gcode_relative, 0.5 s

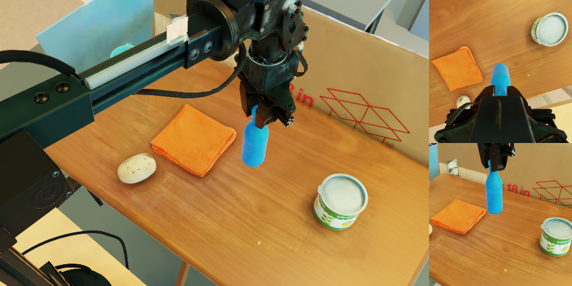R 294 -42 182, 3 -1 -100, -32 -95 1, 15. Camera 16 -184 564, 45 34 -83, 60 -80 0

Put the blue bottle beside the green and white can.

G91 G1 X21.6 Y-135.6 Z14.4 A-0.5 B-0.1 C0.1 S0.0
